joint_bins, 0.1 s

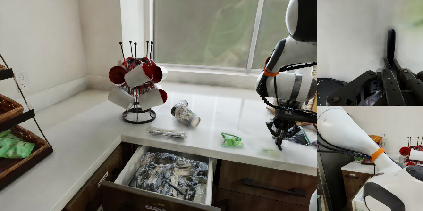R joints -35 23 -26 -117 16 138 -12, 296 -518 13, 0 -1 -100, 85 52 0, 10. Camera 83 363 467, 70 -61 -37, -65 -76 1

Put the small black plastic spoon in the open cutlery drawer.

131 122 126 125 124 126 131 1
